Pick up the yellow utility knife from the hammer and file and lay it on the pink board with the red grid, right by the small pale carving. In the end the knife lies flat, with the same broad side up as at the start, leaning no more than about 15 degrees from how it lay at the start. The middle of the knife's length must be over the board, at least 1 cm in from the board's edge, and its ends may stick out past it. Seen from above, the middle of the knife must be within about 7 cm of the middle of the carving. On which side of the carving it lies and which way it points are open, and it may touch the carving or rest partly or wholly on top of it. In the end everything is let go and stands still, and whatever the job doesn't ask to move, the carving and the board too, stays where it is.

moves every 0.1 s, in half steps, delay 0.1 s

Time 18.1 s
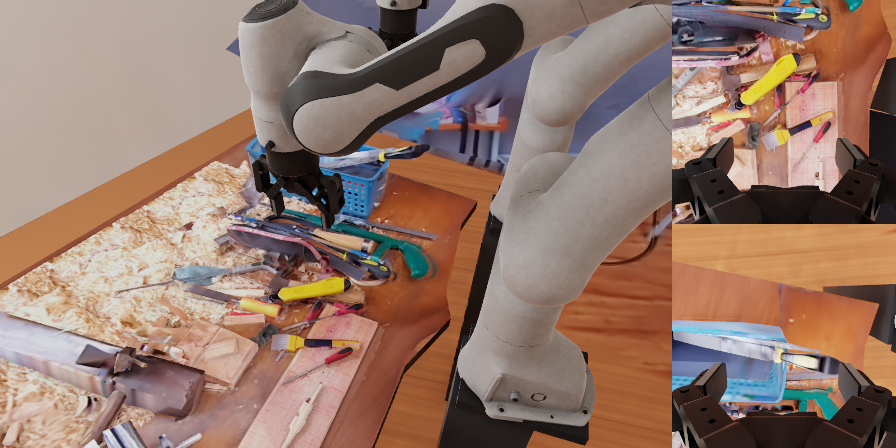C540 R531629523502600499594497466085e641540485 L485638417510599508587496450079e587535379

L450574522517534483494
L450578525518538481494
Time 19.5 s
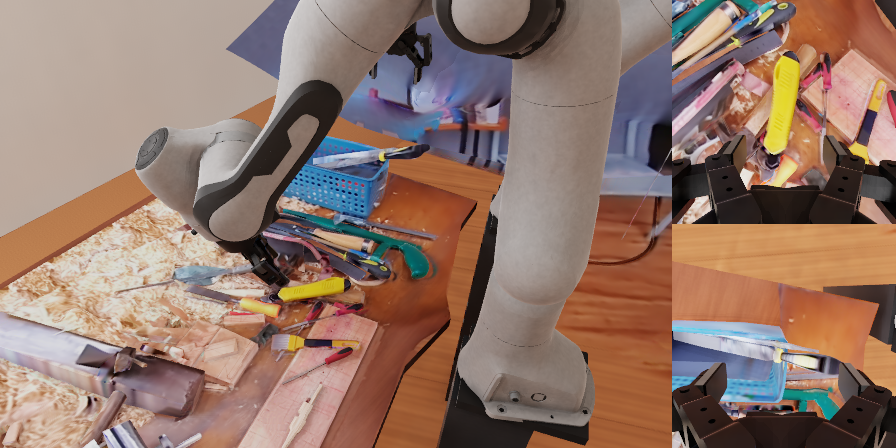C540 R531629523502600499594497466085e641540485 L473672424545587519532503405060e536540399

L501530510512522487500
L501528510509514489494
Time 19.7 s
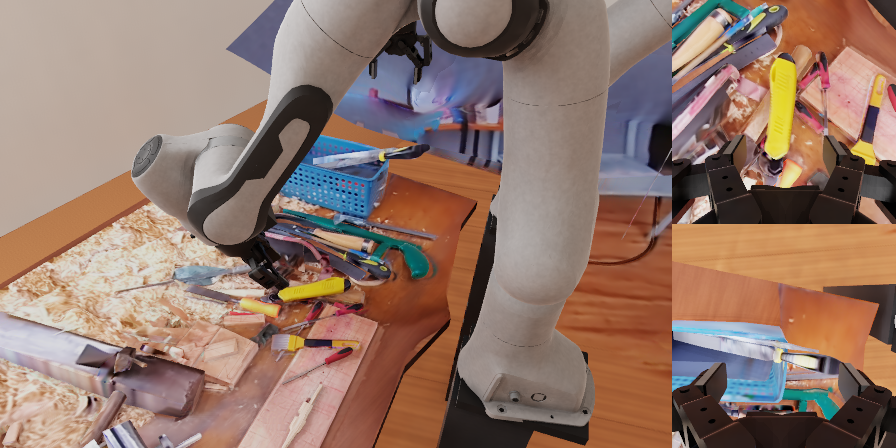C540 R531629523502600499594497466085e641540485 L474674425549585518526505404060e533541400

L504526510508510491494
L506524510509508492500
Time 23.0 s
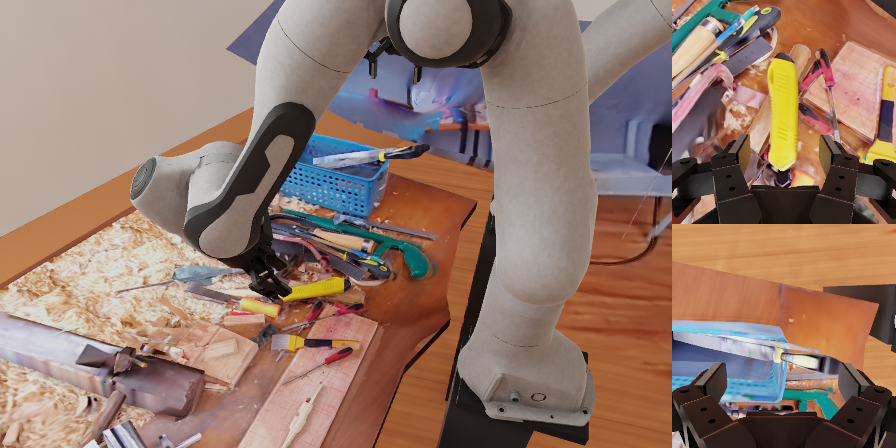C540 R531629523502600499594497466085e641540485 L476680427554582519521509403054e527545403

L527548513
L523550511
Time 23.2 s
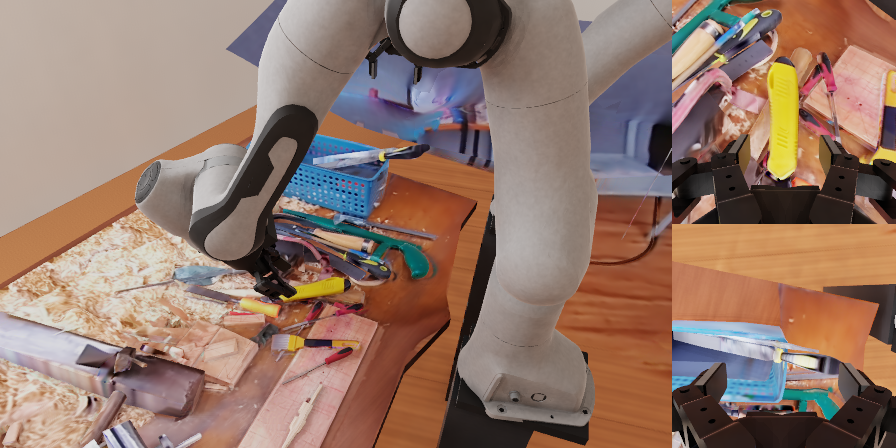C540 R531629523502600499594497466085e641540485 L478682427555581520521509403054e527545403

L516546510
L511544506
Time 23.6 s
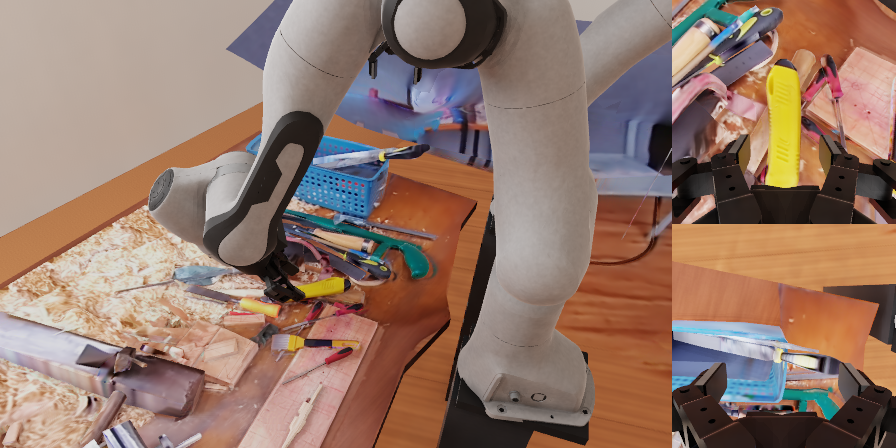C540 R531629523502600499594497466085e641540485 L481686429555581520522509403054e527546404

L507538508
L505536506
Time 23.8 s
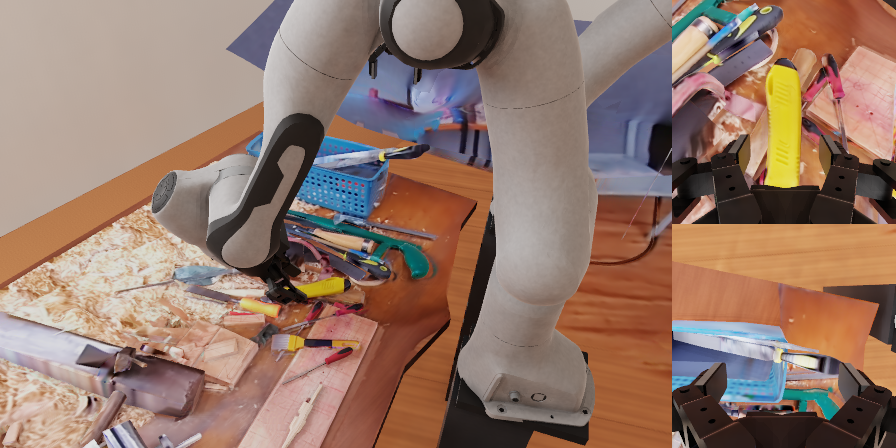C540 R531629523502600499594497466085e641540485 L482687429555581520522509403054e526546404

L505534506
L504530505
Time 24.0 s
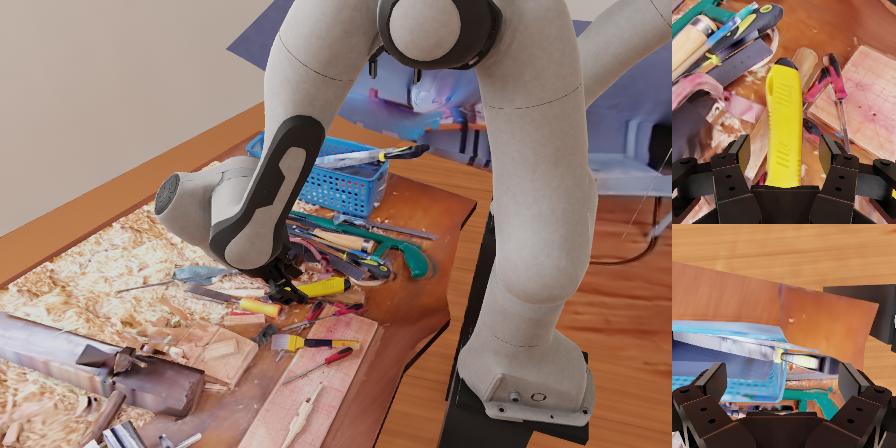C540 R531629523502600499594497466085e641540485 L483688429555581520522509403054e526546404

L500526503
L500524503
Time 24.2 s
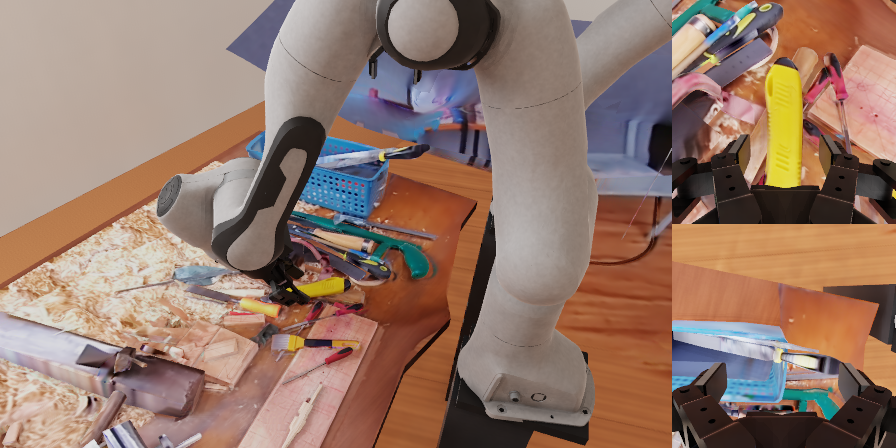C540 R531629523502600499594497466085e641540485 L483689429555581520522509403054e526547404

L497522503
L497522503
L497520503
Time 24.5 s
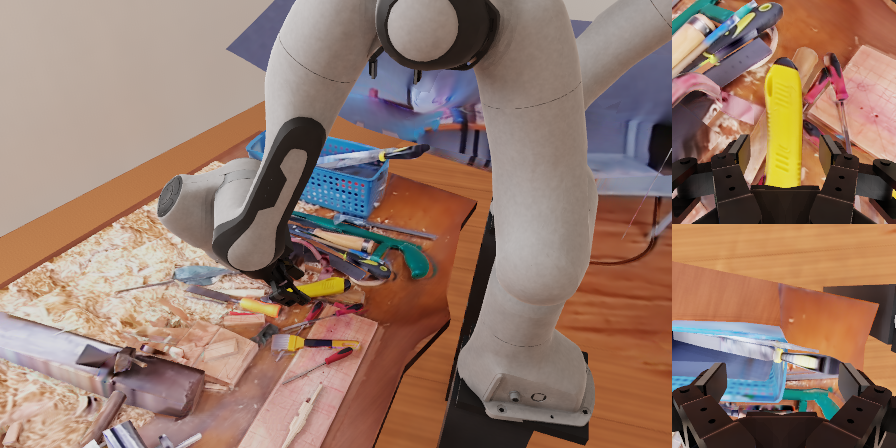C540 R531629523502600499594497466085e641540485 L483689429554581520522509403054e526547405

L498518501
L498514501
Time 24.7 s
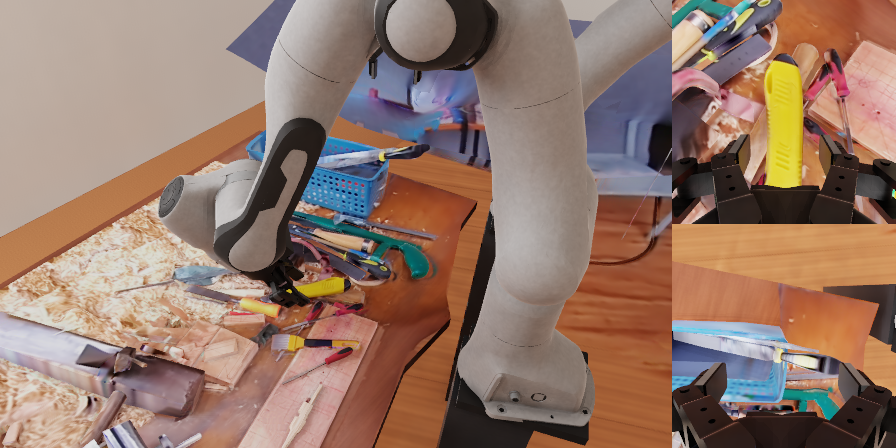C540 R531629523502600499594497466085e641540485 L483691430554582519521509403054e525547405

L498508501
hold
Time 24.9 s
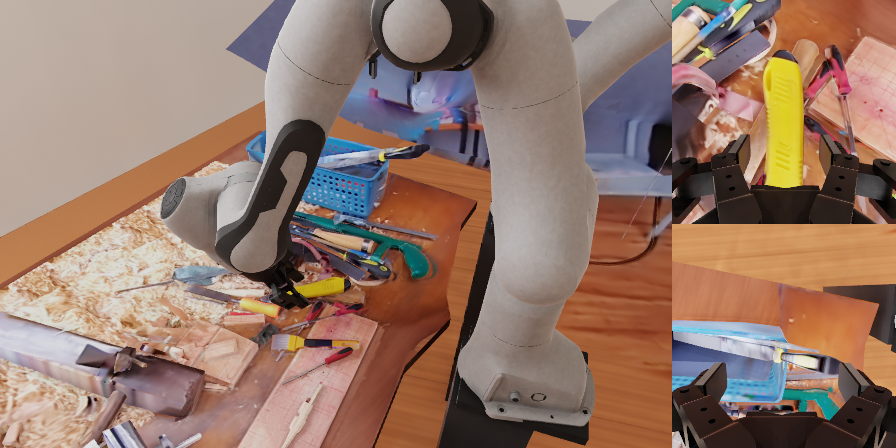C540 R531629523502600499594497466085e641540485 L483692430554582519521509403054e525548405

hold
L497496500
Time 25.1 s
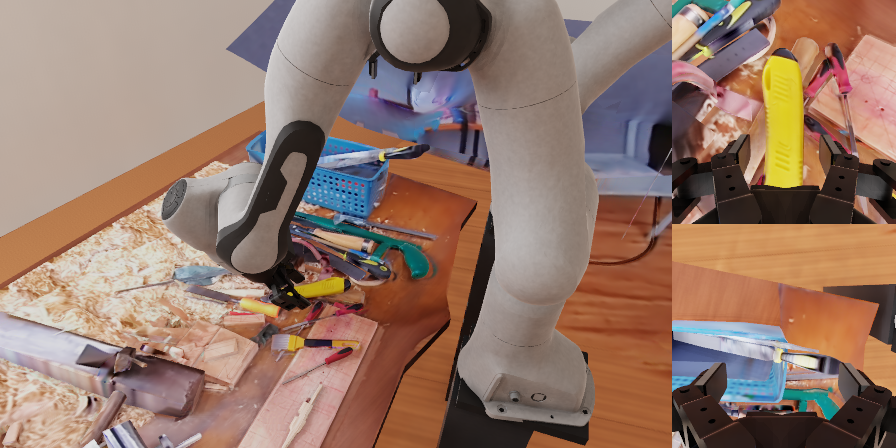C540 R531629523502600499594497466085e641540485 L483692430554582519521509403054e524548406

L497496500
L497496500
L497496500
L497496500
L497496500
L497496500
L499496498
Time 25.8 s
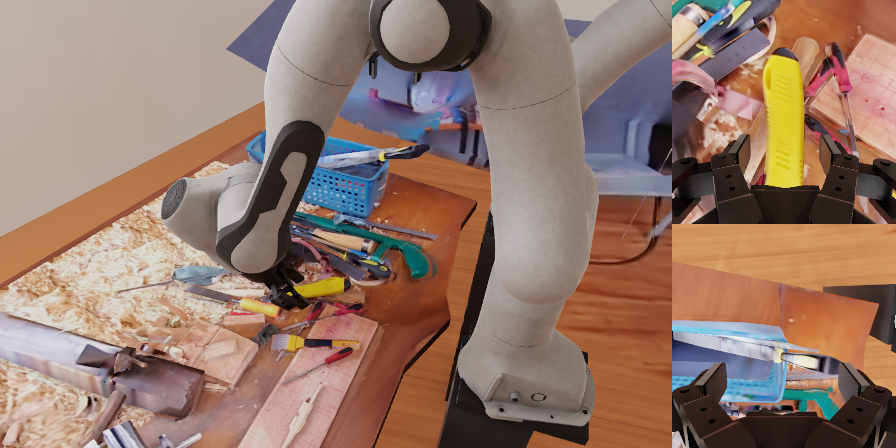C540 R531629523502600499594497466085e641540485 L483692430554582519521509403054e524548406

hold
hold
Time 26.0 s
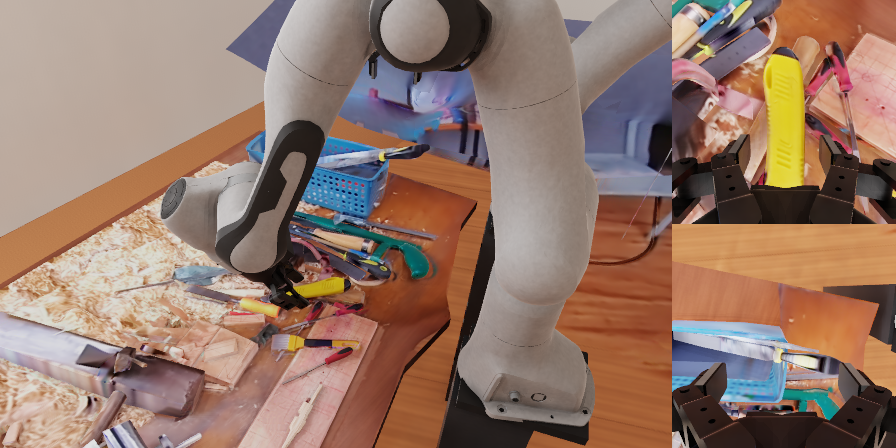C540 R531629523502600499594497466085e641540485 L482692430553582519521509403054e524548406

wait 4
L503496500
L503496500500500500460
L503496500500500500460
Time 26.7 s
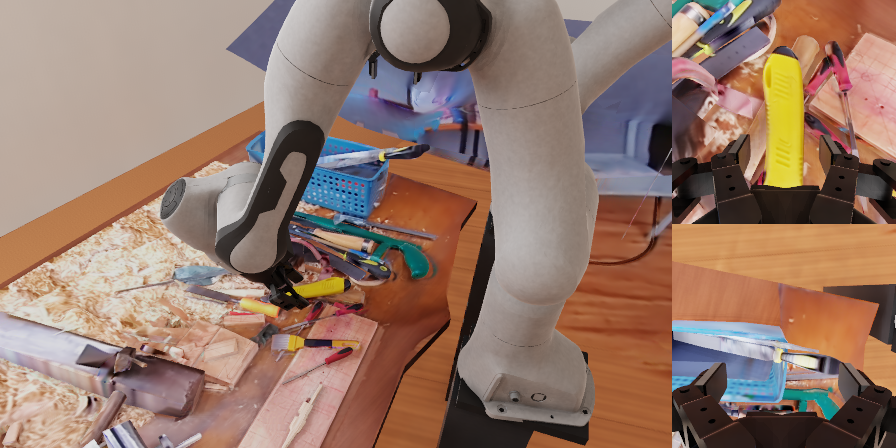C540 R531629523502600499594497466085e641540485 L482692430553582519521509403051e525548406

L503498500499500498460
L504498499499500498460
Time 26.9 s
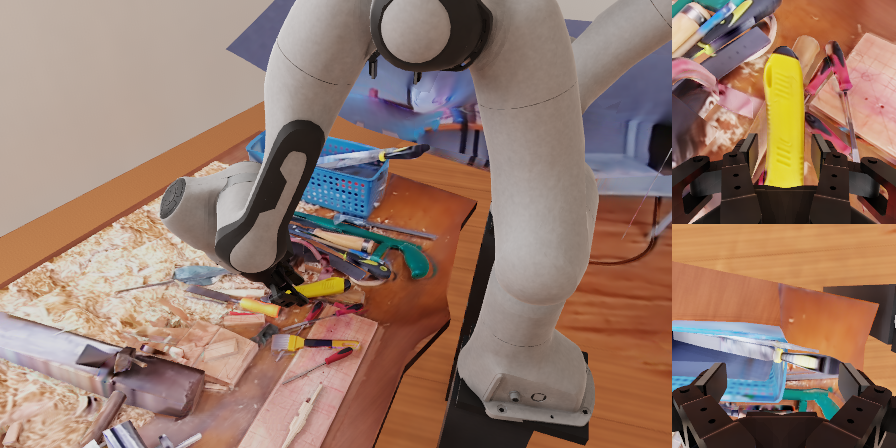C540 R531629523502600499594497466085e641540485 L482692430553582519521509403033e525548406

L504500499499500498467
L503500500499500498468
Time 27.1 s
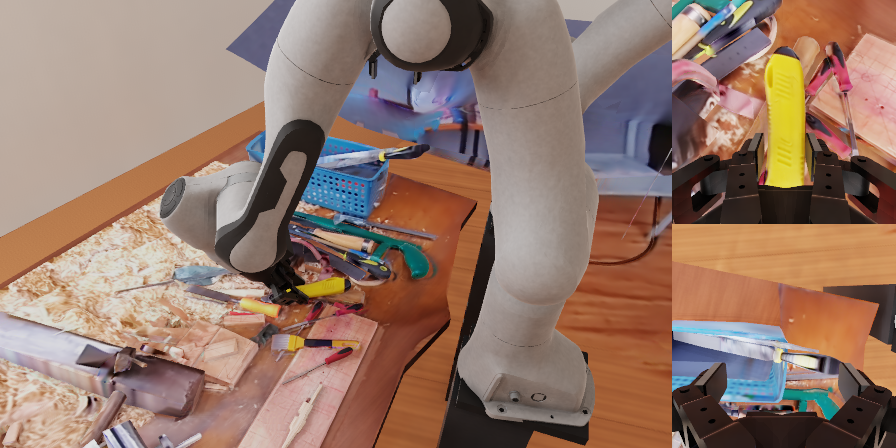C540 R531629523502600499594497466085e641540485 L482691430553582519521509403032e525548406

L503500500499500498468
L502500499499500498468
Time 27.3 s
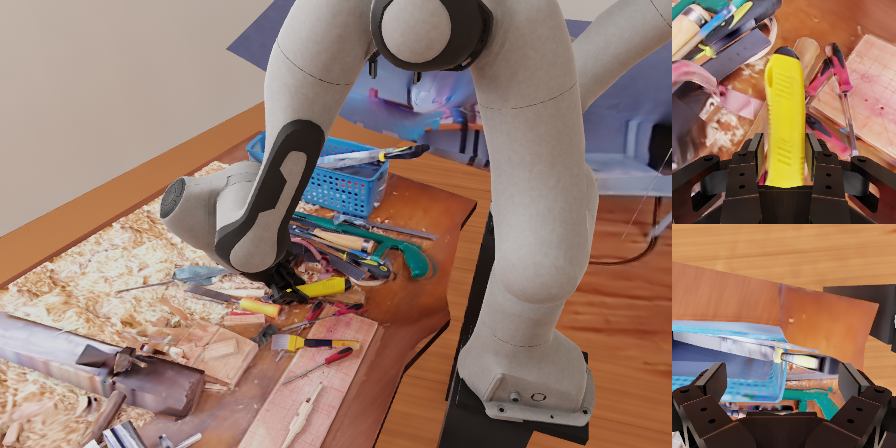C540 R531629523502600499594497466085e641540485 L483691430554582519521509403032e525548406

hold
hold
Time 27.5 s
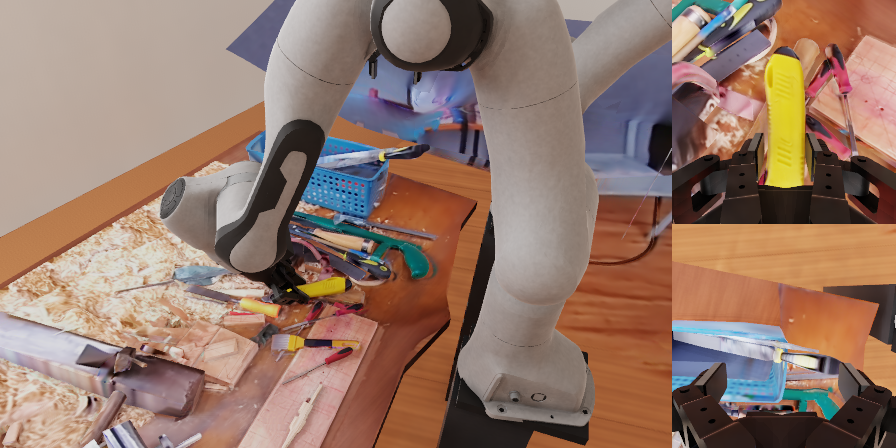C540 R531629523502600499594497466085e641540485 L483691430554582519521509403032e525547405

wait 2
L498482489
L497460479
L490442450498490501490
L485428428500478503490
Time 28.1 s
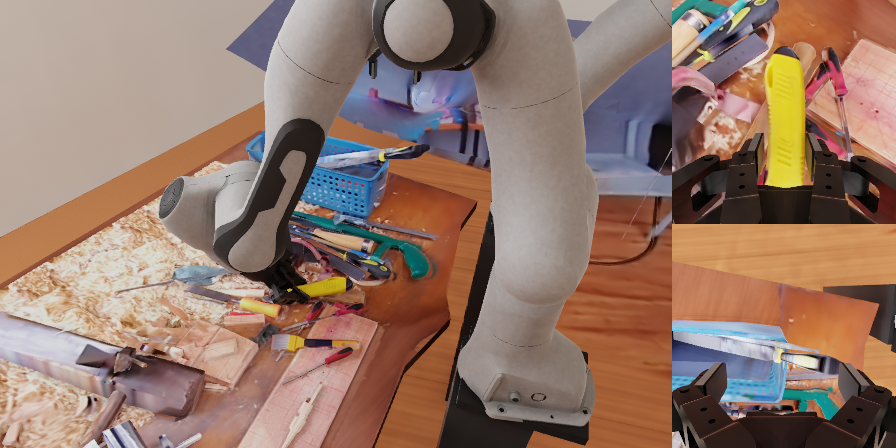C540 R531629523502600499594497466085e641540485 L483689428555582519521509403032e526546404

L485432410500466503490
L489444400500460503490
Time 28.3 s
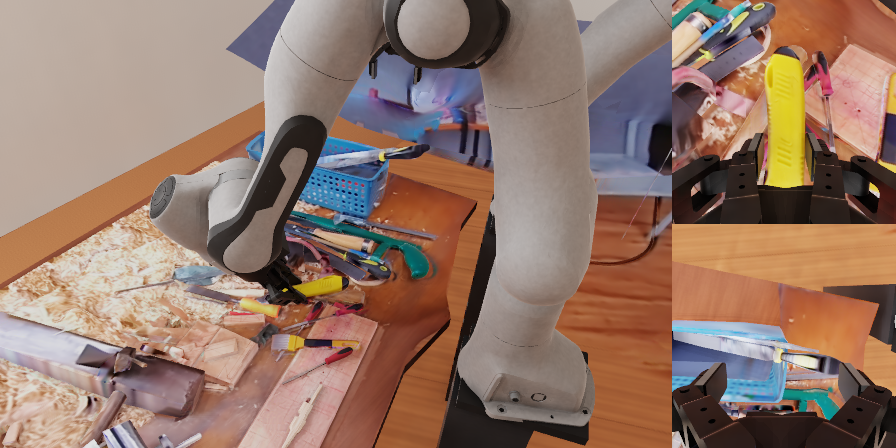C540 R531629523502600499594497466085e641540485 L481685424553582522526509404032e528545402

L498460419500466503490
L499474423498466501490
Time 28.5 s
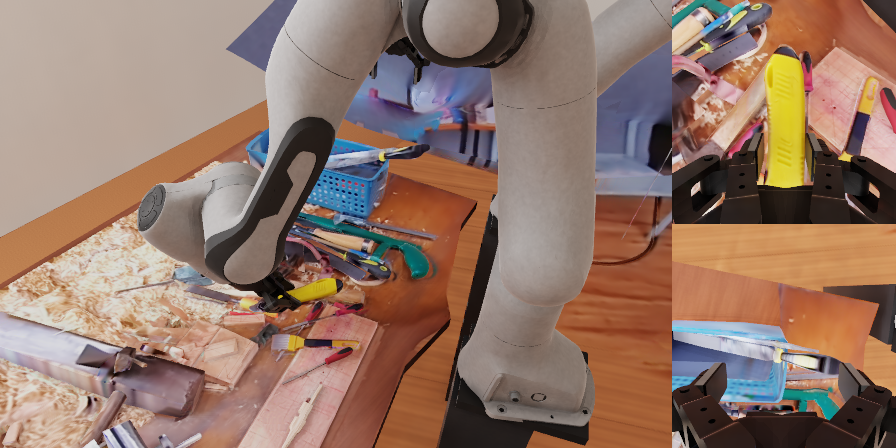C540 R531629523502600499594497466085e641540485 L479681416550582527535509407032e530543398

L500480428498464501490
L499486432500466500490
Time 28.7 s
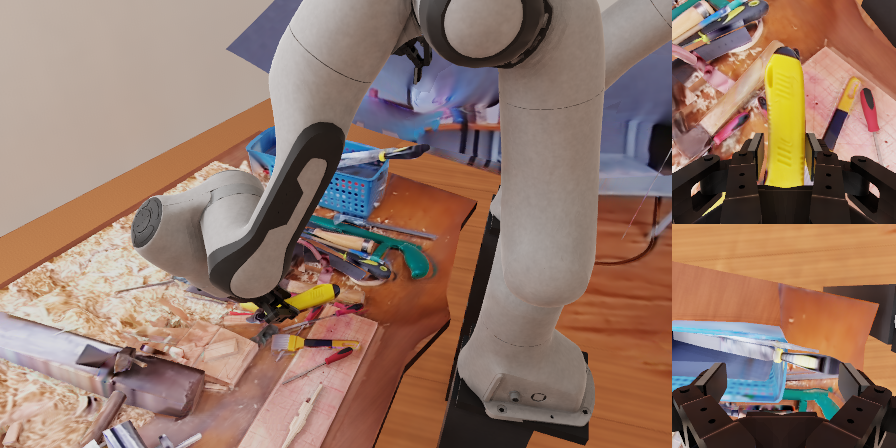C540 R531629523502600499594497466085e641540485 L478679408547583531545508411032e532541394

L493490426501464502490
L489492421501462502490
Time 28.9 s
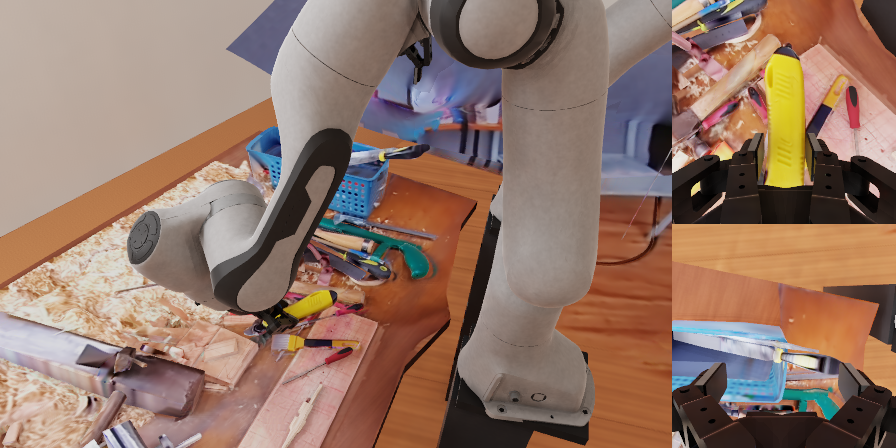C540 R531629523502600499594497466085e641540485 L478678403545583534550508414032e533541392

L489494424501462502490
L487498421503460503490
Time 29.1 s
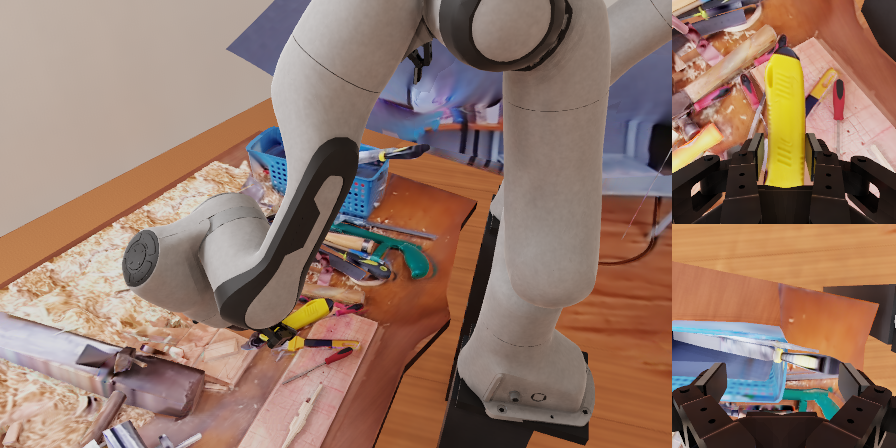C540 R531629523502600499594497466085e641540485 L477678396542583537557508419032e533541390

L487504421503460503490
L485506425503460503490
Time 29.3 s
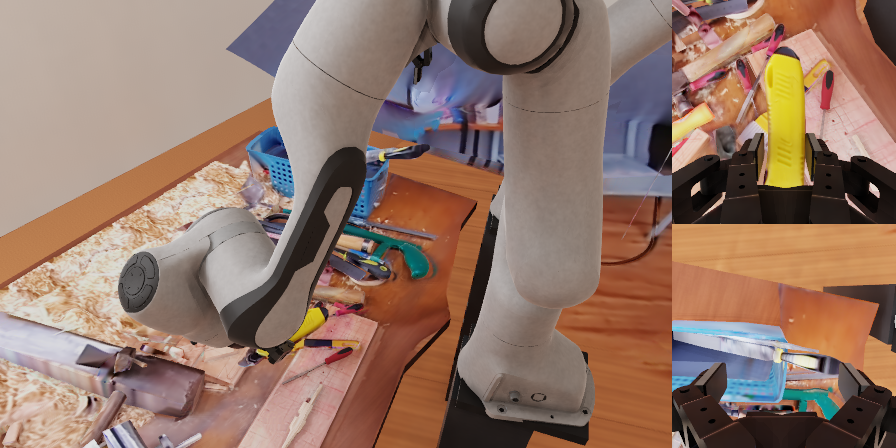C540 R531629523502600499594497466085e641540485 L476678388537583542567508426032e533541387

L484516424500460503490
L481526421500458503490
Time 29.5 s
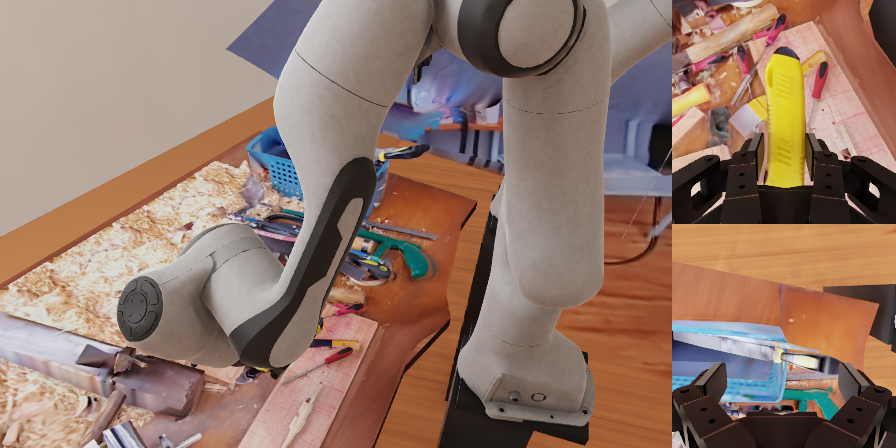C540 R531629523502600499594497466085e641540485 L475678383533583545572509431032e533541386

L480530429498462501490
L478544423498460501490
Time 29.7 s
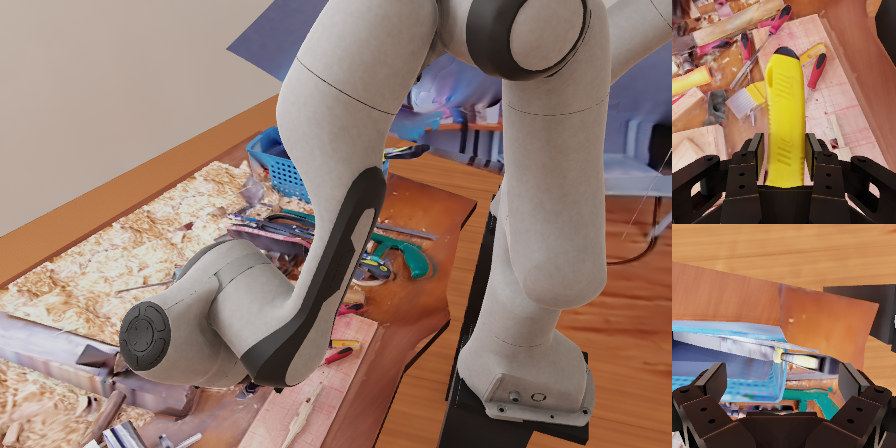C540 R531629523502600499594497466085e641540485 L475678378528583549578510438032e533541384

L474550425498460501490
L472548434497464503490
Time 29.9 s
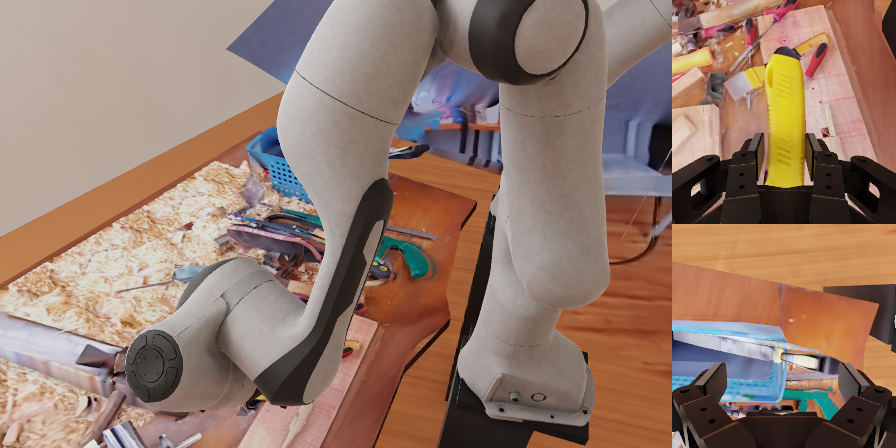C540 R531629523502600499594497466085e641540485 L474680371522582553585510449032e531542382

L473552442496476501490
L475550453496486501490
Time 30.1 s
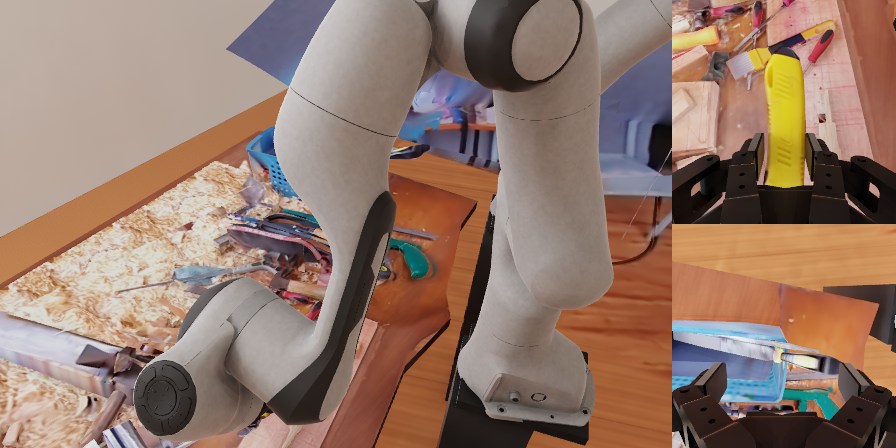C540 R531629523502600499594497466085e641540485 L474682368518582554589510455032e530543381

L476550460497492503490
L475546466
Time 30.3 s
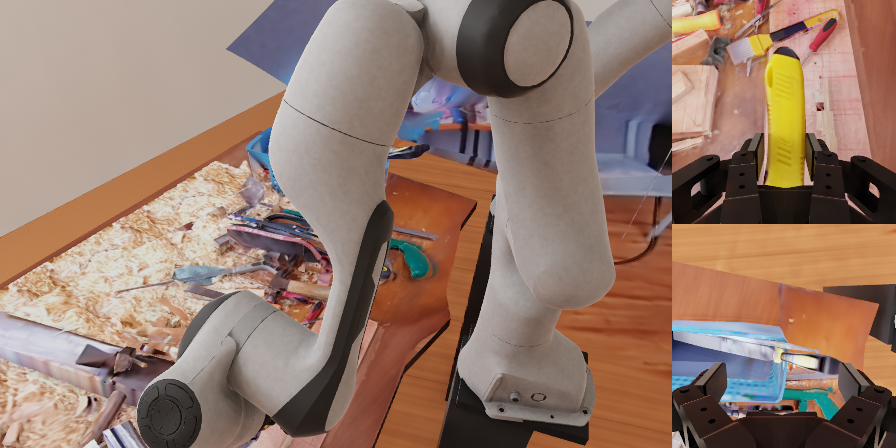C540 R531629523502600499594497466085e641540485 L473685364517582554591509459032e527544380

L478544469
L480536475
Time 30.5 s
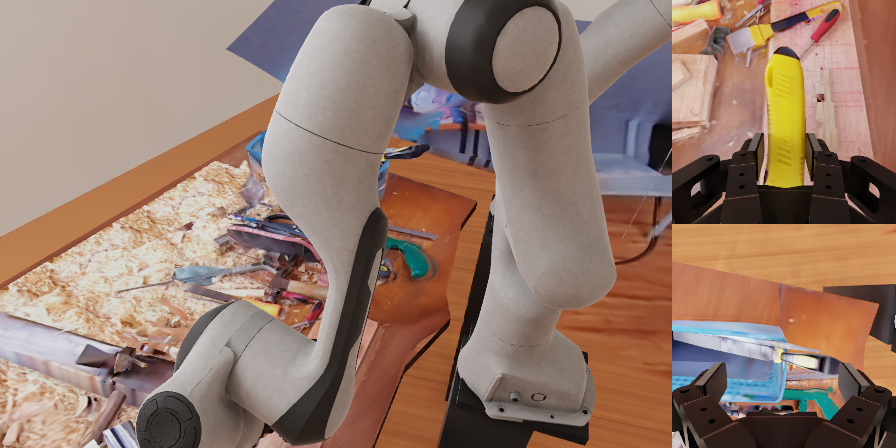C540 R531629523502600499594497466085e641540485 L473686363516582554591509459032e525546379

L482534479
L481534482
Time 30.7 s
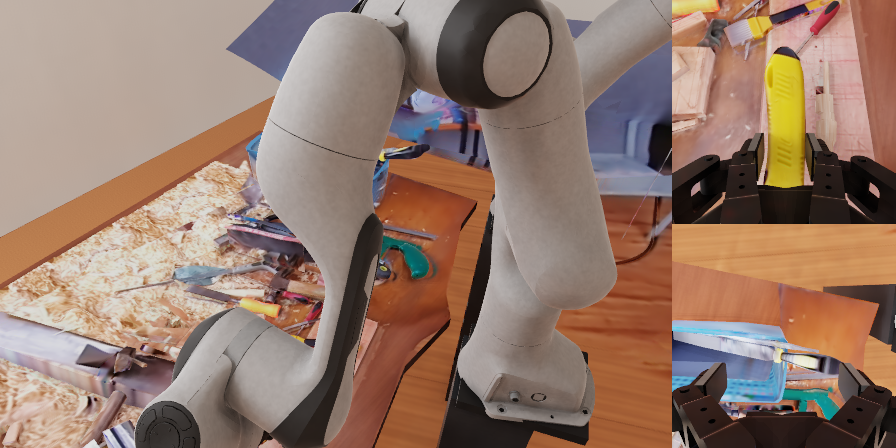C540 R531629523502600499594497466085e641540485 L472688362516582554591508460032e523547379

L483534483
L483536483
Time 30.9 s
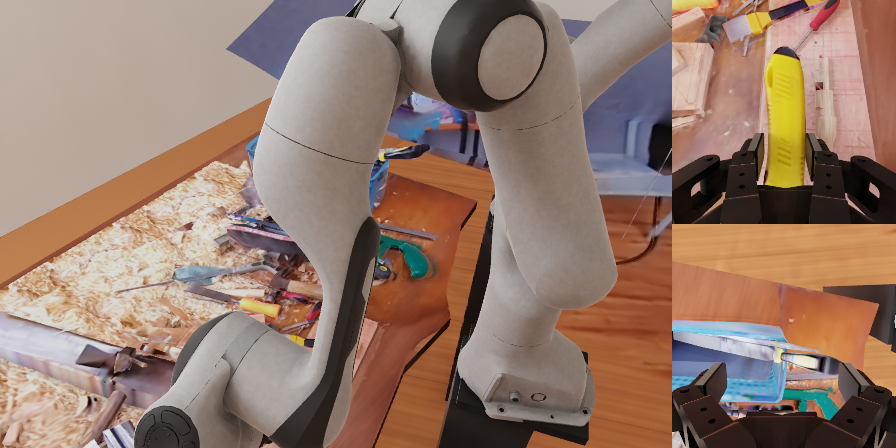C540 R531629523502600499594497466085e641540485 L472689361516582554591508460032e522548379

L482536486
L484532488
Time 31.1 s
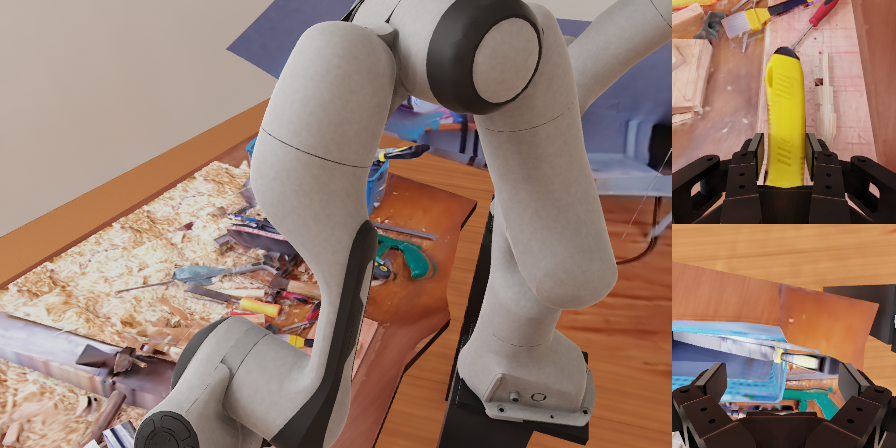C540 R531629523502600499594497466085e641540485 L472690360516582554591508460032e521548379

L484526490
L484522490
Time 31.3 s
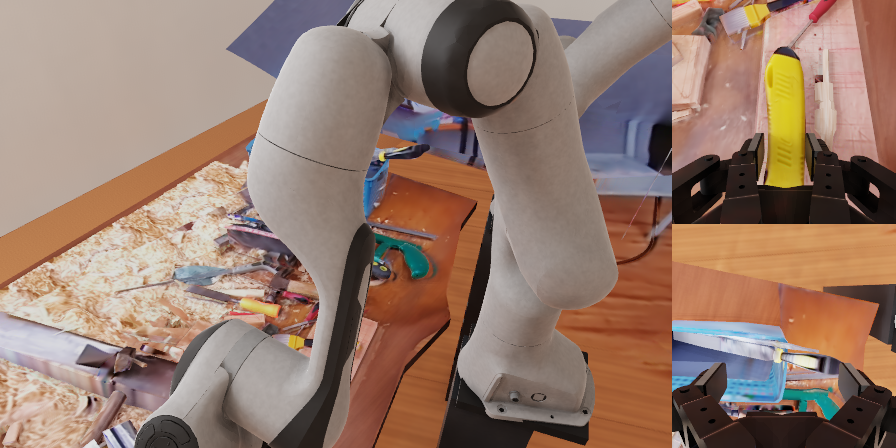C540 R531629523502600499594497466085e641540485 L472691360517582554591508460032e521549379

L484520490
L485518492
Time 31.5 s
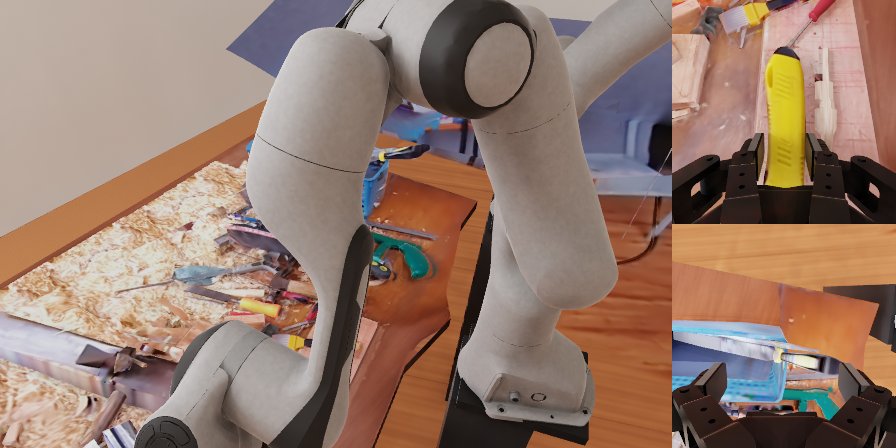C540 R531629523502600499594497466085e641540485 L472691360516582554591508460032e520549378

L488518492
L493514495
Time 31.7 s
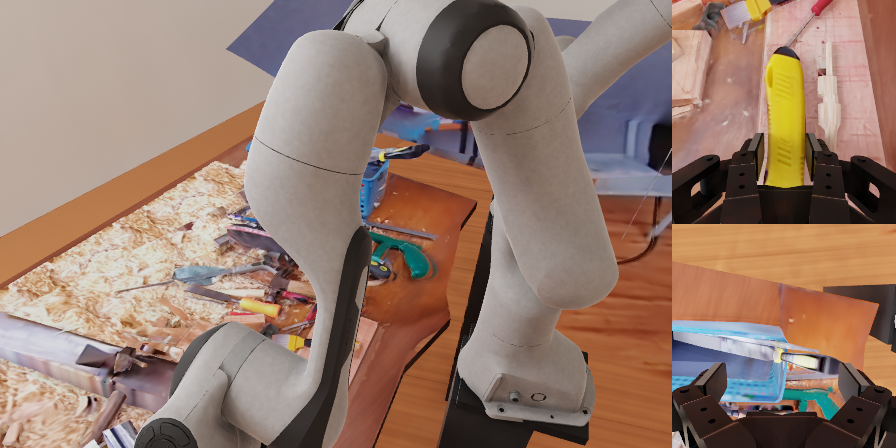C540 R531629523502600499594497466085e641540485 L471692360515583554591510459032e520550378

L496508498
hold
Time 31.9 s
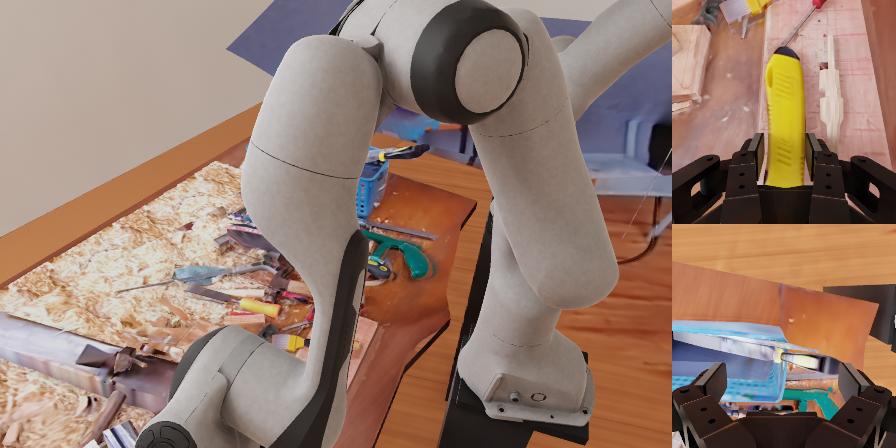C540 R531629523502600499594497466085e641540485 L470693359515583554591510459032e519550378

hold
hold
L497502500500500500514
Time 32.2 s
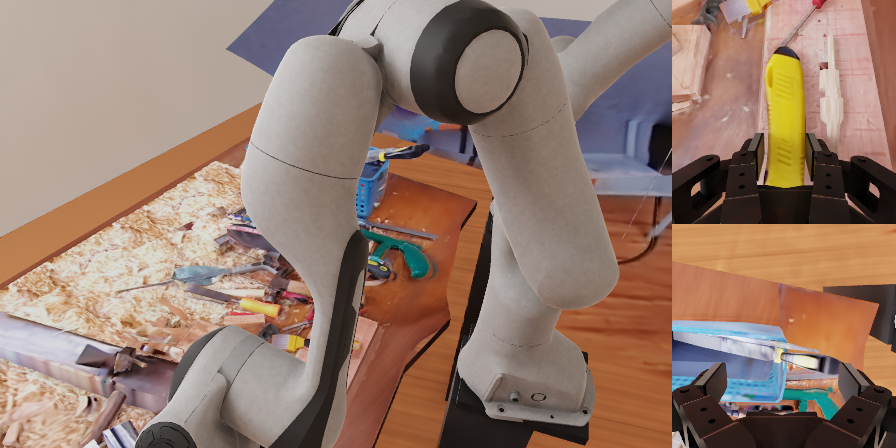C540 R531629523502600499594497466085e641540485 L470693359515583554591510459032e519550378

L497502500500500500512
L497502500500500500512
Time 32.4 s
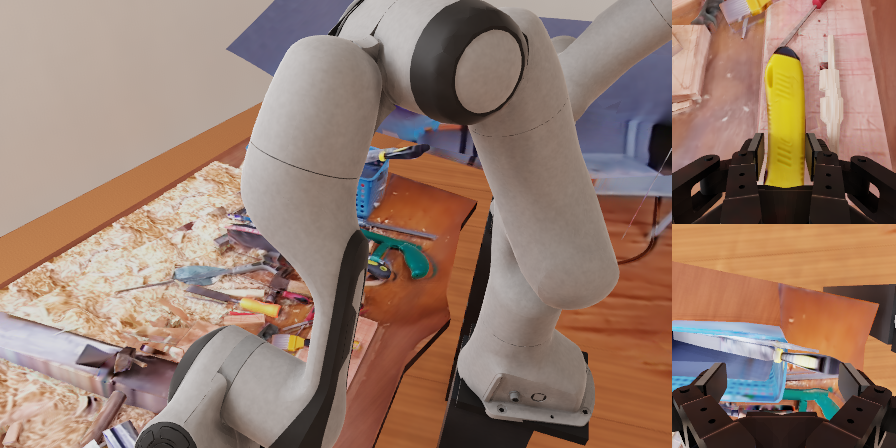C540 R531629523502600499594497466085e641540485 L470693359515583554591510459037e519550378

L499502498500500500507
hold
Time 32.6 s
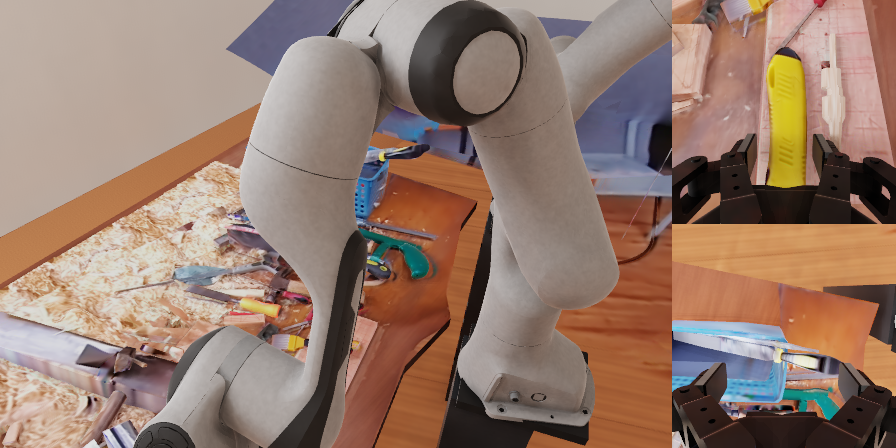C540 R531629523502600499594497466085e641540485 L470693359515583554591510459044e519551378

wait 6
L502482499
L500464497
L499424490
L498384483
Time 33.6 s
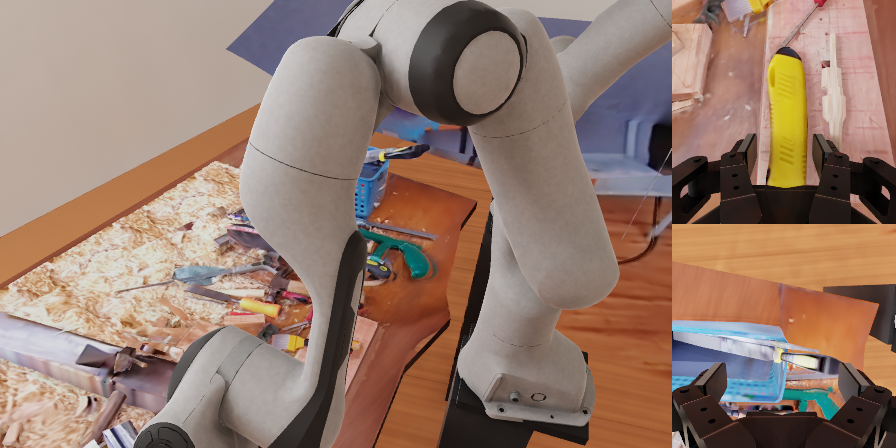C540 R531629523502600499594497466085e641540485 L469693358514583553590511459044e519550378

L501360477500498497526
L503350476500496497526
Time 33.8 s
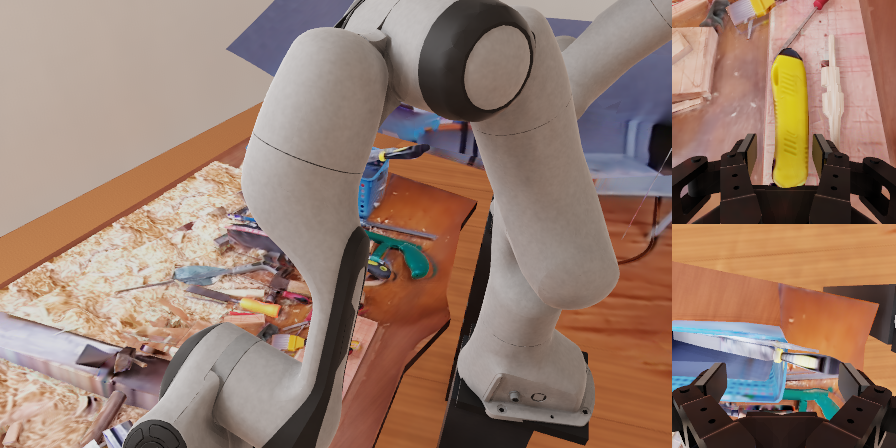C540 R531629523502600499594497466085e641540485 L468688357514583553590511458045e521548378

L508384488500496497523
L516424500500498494515
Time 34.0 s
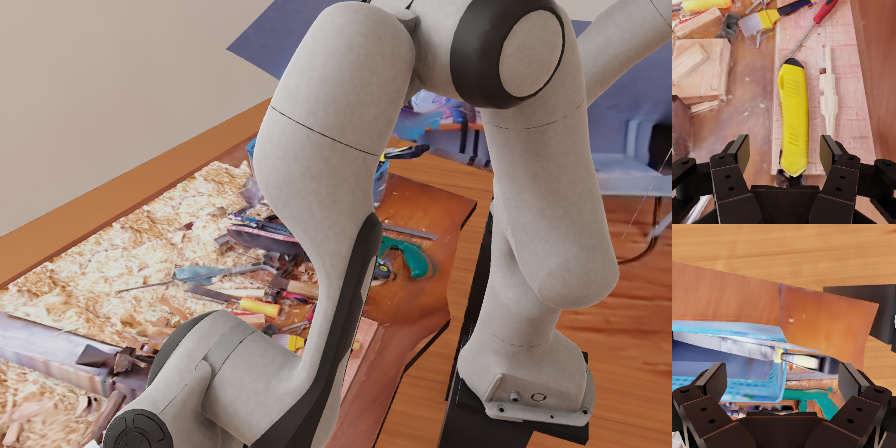C540 R531629523502600499594497466085e641540485 L467679354513584553590512459059e526545377

L521458508500498494506
L522480513501498492500
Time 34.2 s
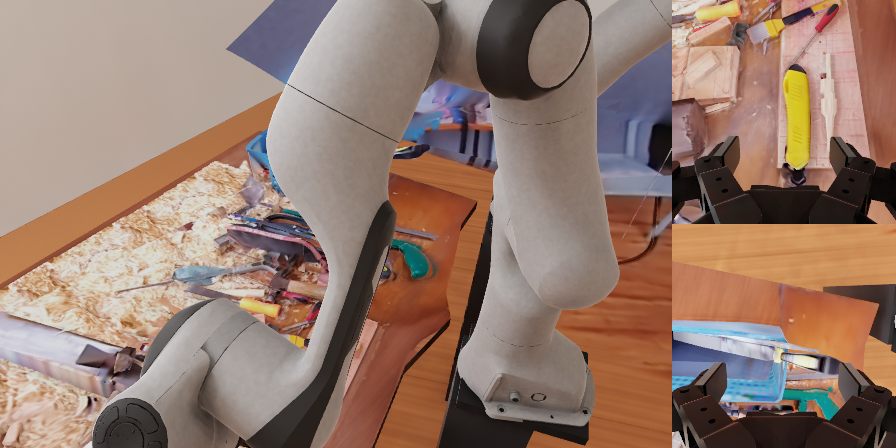C540 R531629523502600499594497466085e641540485 L466673353512584553590513459070e530543377

L523486511501498492500
L523486511501498492500
